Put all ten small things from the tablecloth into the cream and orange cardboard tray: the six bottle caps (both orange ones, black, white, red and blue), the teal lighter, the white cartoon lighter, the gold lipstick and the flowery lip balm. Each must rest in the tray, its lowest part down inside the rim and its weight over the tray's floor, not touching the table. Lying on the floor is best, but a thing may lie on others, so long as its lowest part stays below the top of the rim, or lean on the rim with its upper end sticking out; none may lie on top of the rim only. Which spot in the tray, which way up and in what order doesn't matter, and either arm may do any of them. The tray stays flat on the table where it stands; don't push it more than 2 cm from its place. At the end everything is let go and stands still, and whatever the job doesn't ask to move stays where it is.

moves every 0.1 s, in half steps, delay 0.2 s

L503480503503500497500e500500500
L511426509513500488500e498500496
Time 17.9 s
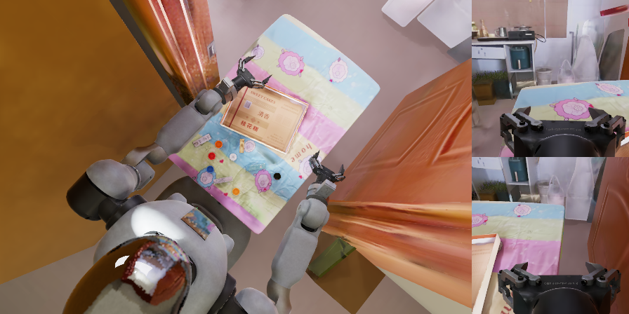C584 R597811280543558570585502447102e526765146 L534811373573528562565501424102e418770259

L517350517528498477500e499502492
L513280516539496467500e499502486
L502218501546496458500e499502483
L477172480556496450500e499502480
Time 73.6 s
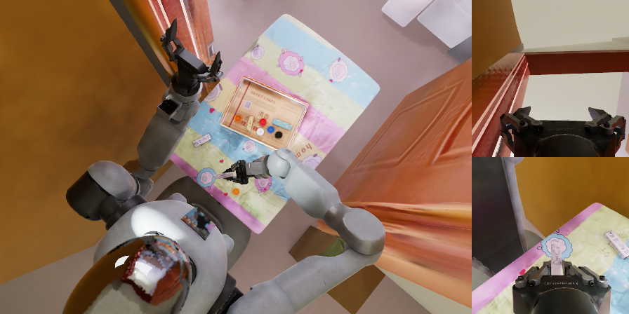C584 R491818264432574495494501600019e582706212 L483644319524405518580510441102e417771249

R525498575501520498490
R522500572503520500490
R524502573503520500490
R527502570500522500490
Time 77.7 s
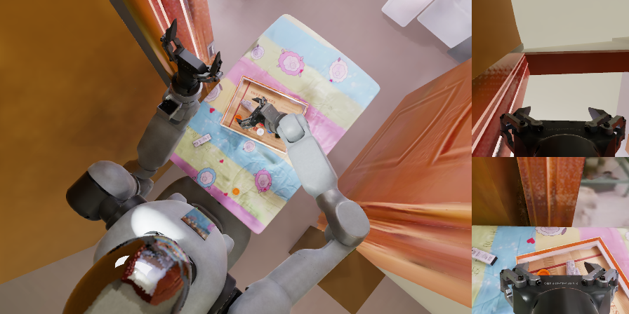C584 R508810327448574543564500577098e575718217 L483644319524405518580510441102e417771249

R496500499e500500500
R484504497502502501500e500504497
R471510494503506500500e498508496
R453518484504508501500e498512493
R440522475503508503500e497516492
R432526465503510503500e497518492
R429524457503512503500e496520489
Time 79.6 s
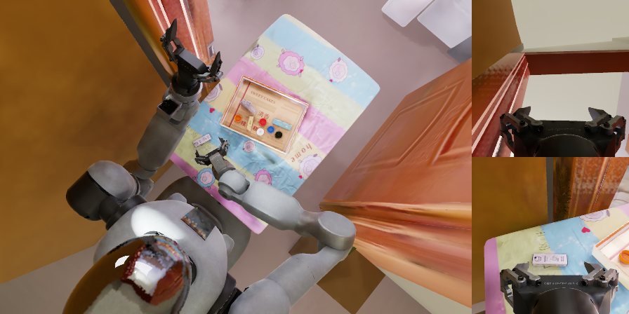C584 R472821292467573560587499549098e572730210 L483644319524405518580510441102e417771249

R501502496
hold
hold
R501504498
R501504498
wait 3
R493520515
R485538529
R480548536498500499500
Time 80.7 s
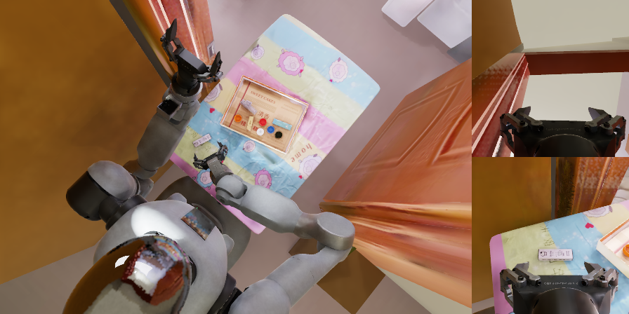C584 R471823291467573560587500549098e570732210 L483644319524405518580510441102e417771249

R480550536
R484538528e467536501
R490526521e475534489
R495512509499502502460
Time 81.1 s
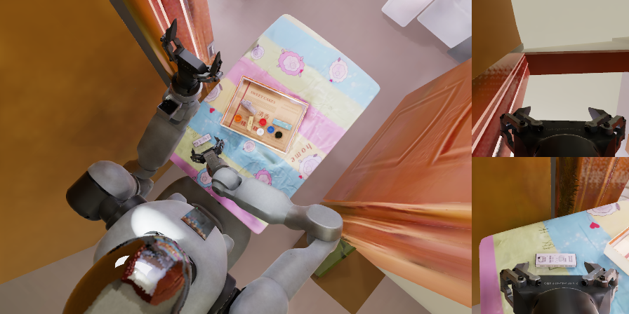C584 R467831297468574559587499549098e565736214 L483644319524405518580510441102e417771249

R499504504499500502460
R499500502500500500460
R500500503500500500460
R499500502500500500460
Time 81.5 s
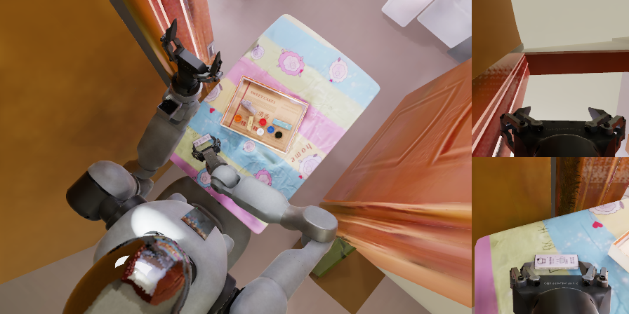C584 R467833298467574559587500548078e563739213 L483644319524405518580510441102e417771249

R499500502500500500460
R499454502
R500410500
R495424506
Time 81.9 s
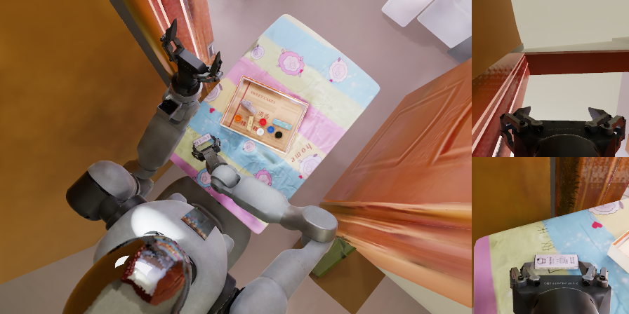C584 R467832298468575558588500548078e563738213 L483644319524405518580510441102e417771249

R495470503
hold
hold
hold
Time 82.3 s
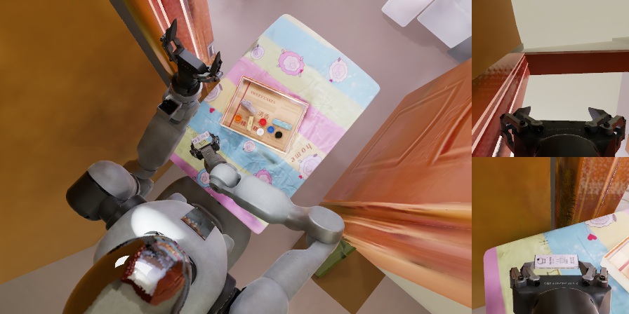C584 R466822299468574559588500548078e567735213 L483644319524405518580510441102e417771249

R526492509500502500490
R551486520500506500490
R568484532501510498490
R562488532500508500490
R562492529500508500490
R571496534501510498490
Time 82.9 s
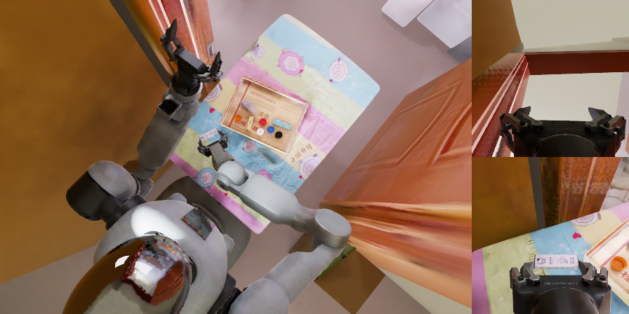C584 R476820302470574560590500544078e570732210 L483644319524405518580510441102e417771249

R568498532500510500490
R568496535502510501490
R568496535503510500490
R569498533501510498490e516476500
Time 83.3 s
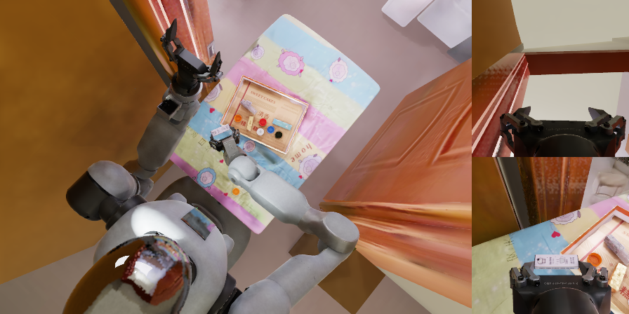C584 R489819308474574562592500539078e574729209 L483644319524405518580510441102e417771249

R566498533500508500490e514476502
R569498533501508498490
R570500532501510498490
R566496533500510500490
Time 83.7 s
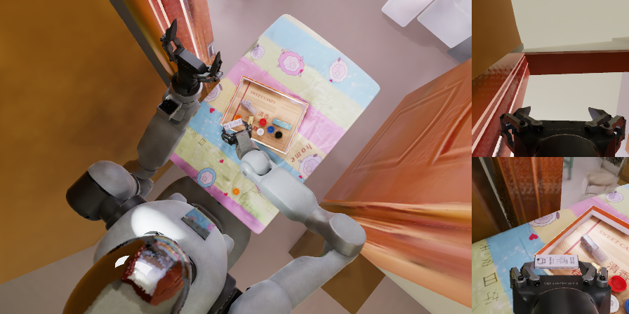C584 R503820314478574563594500533078e576725208 L483644319524405518580510441102e417771249

R568496535502510501490
R571496534503508500490
R570498532501508498490
R571496534501510498490
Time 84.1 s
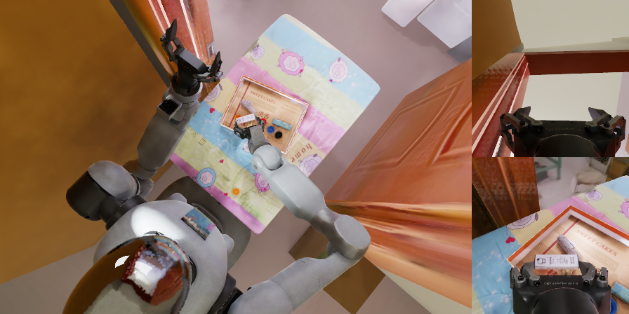C584 R515820319481574564596500528078e578723207 L483644319524405518580510441102e417771249

R568496535500510500490
R569500533500510500490
R568510532501510498490
R563520531501510498490
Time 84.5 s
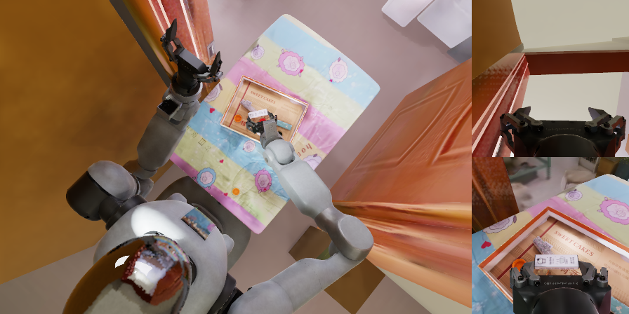C584 R528820325486575565598500521078e578722207 L483644319524405518580510441102e417771249

R550536525502508501490
R540550521
R525550511
R515540505
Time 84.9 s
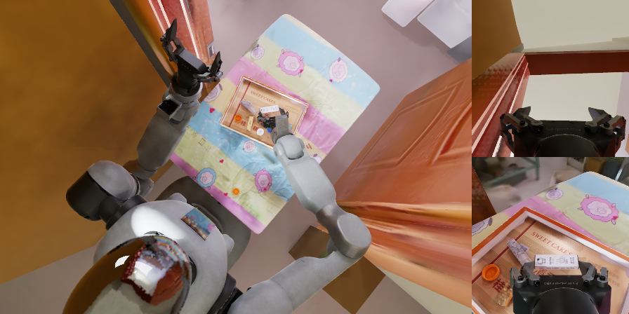C584 R539828330489574566599501516078e577724208 L483644319524405518580510441102e417771249

R503520503501500498514
R502508501501500498513
R500500503500500500511
hold
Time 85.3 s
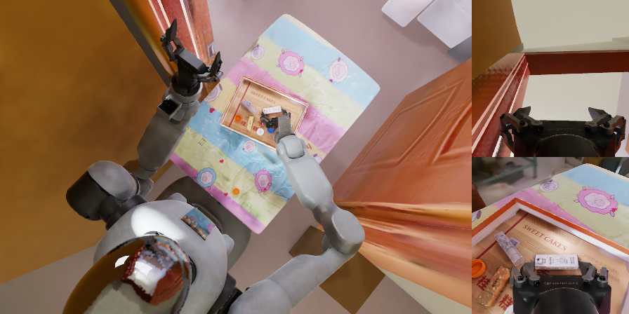C584 R540831331489574567599500516086e575726210 L483644319524405518580510441102e417771249

hold
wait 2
R495456490
R493412481
R484392463503500500460
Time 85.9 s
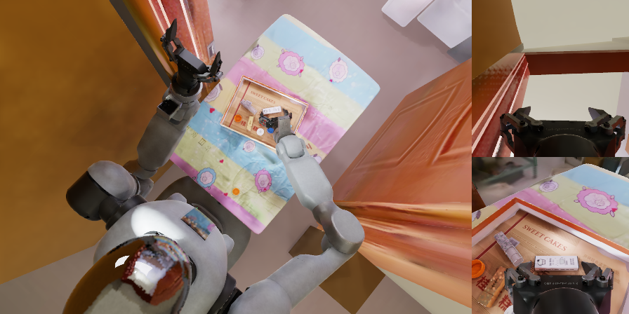C584 R540830329490575566599500516090e577724208 L483644319524405518580510441102e417771249

R475402447503500500460
R474448459500498503470
R486478488502498501489
R498494499
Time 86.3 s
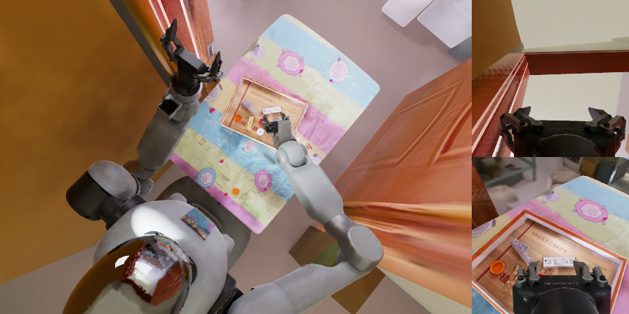C584 R537813321490574566599500516051e583718200 L483644319524405518580510441102e417771249

hold
hold
hold
hold
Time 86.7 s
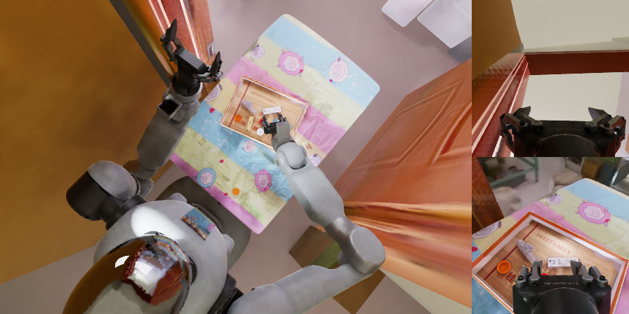C584 R537812321490574567599500516050e584716199 L483644319524405518580510441102e417771249

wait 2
R497502492498496499500e503494500
R483508464498486493500e510482495
R465520425496472486500e517466486
R444530381492460485500e523452480
R434534343489454485500e525442474
R432534312486452488500e527436468
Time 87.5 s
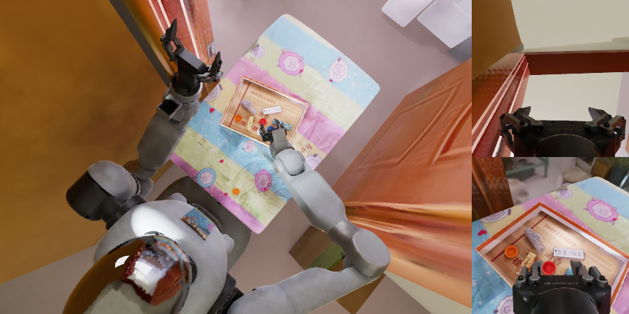C584 R530816304484577561593491537050e588709196 L483644319524405518580510441102e417771249

R427530290482452493500e524434466
R431518283481456497500e521436463
R433504292482462503500e516440463
R439494316482470506500e512450468
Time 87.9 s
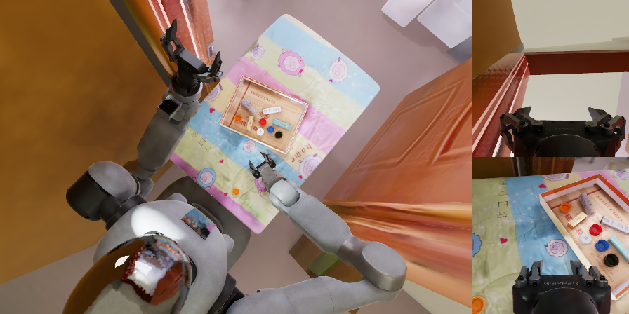C584 R518821269472584547577490563050e591699190 L483644319524405518580510441102e417771249

R452486359486478507500e507462474
R468488414490486505500e504476483
R486494464496494502500e501492493
R495498490
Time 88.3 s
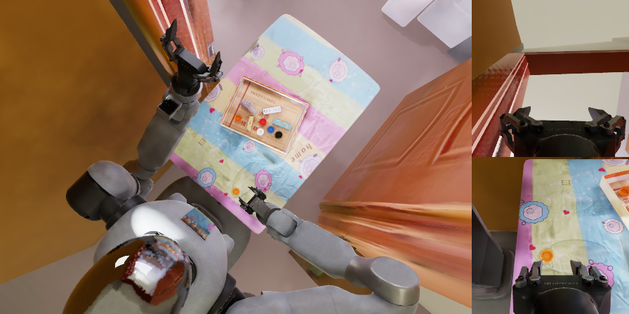C584 R508819240462586534566500575050e593691185 L483644319524405518580510441102e417771249

R500502494
hold
hold
hold
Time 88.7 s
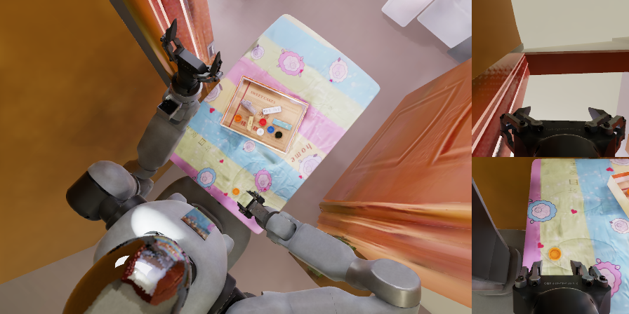C584 R508819239462586533565500576050e593692186 L483644319524405518580510441102e417771249

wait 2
R489522509
R480544517
R475556520
R476556522
R482542518
R487528515
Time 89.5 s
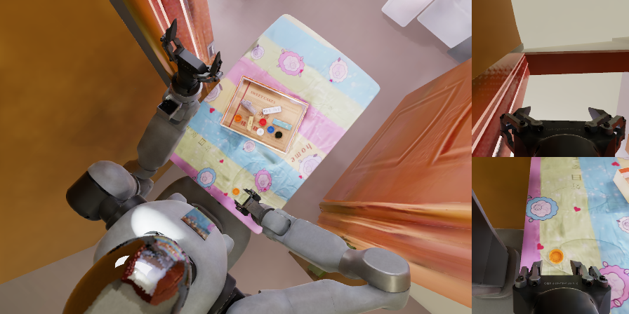C584 R504828242462586533565500576050e592698191 L483644319524405518580510441102e417771249

R492514509500502500460
R496504505500502500460
R497500503500500500460
R497500503500500500472
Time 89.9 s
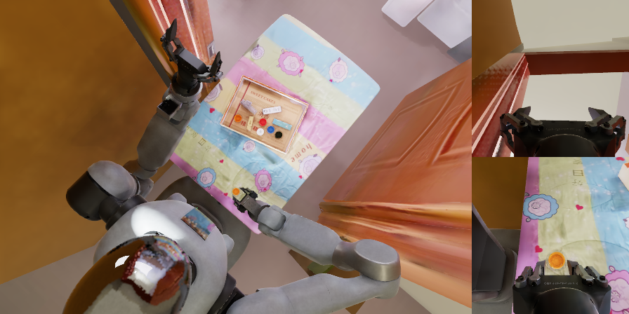C584 R502832244462586533566500575028e590703194 L483644319524405518580510441102e417771249

R497500503500500500472
R500500503500500500472
R500454503
R499410502
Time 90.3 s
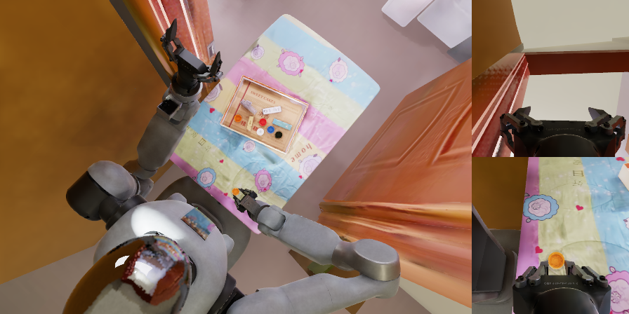C584 R502832244462586533566500575028e590701194 L483644319524405518580510441102e417771249

R495428503
R494474500
hold
hold
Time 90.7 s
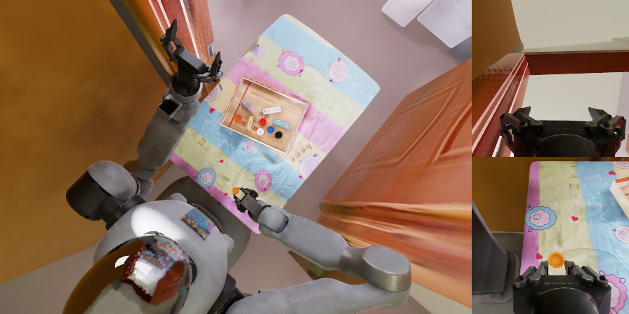C584 R502821244462586534566499575028e592695192 L483644319524405518580510441102e417771249

hold
R509492523499504502490
R518486553500508500490
R527486576504510498490
R523490575503510500490
R524494573500510500490
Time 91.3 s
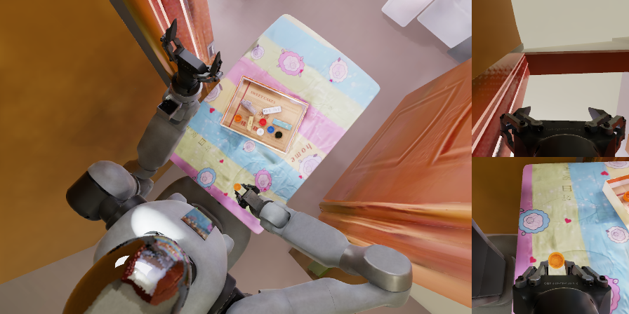C584 R505819252463586535569500572028e592694193 L483644319524405518580510441102e417771249

R525496575501510498490
R525498575501510498490
R524500573501510498490
R524500573501510498490
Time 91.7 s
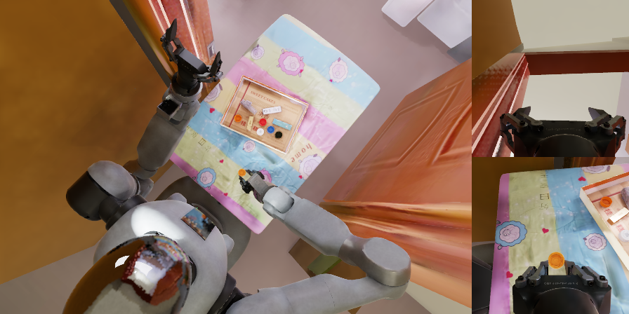C584 R509818266466586537574500567028e590695197 L483644319524405518580510441102e417771249

R522500572500510500490
R522500572502510501490
R522500572503512500490
R522500572501512498490e486500538
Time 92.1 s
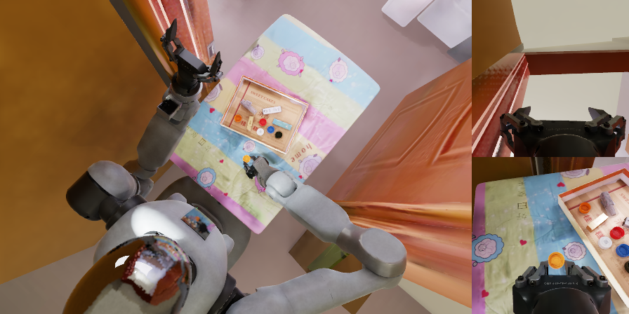C584 R514818280469586540579500561028e588695203 L483644319524405518580510441102e417771249

R521500574500510500490e482496542
R524498576501510498490
R527498576501510498490
R524498573501510498490
